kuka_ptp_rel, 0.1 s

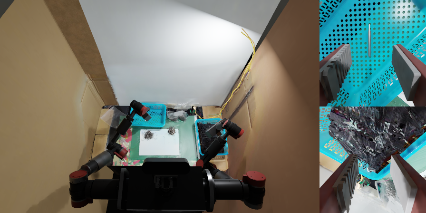R joints 132 -116 -61 -109 -37 117 106, 410 -322 177, 29 2 -96, -58 80 -15, 30. L joints -129 -106 121 -67 -8 91 14, 561 142 112, 23 -17 -96, -77 -64 -7, 38. Camera -96 9 1381, 50 2 -87, 1 -100 -2

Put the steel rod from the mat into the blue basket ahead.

R: GRIP(30.3)
L: PTP_REL {A1 0.21, A2 0.11, A3 0.02, A4 -1.00, A5 0.02, A6 0.90, A7 -0.12}
L: GRIP(39.7)
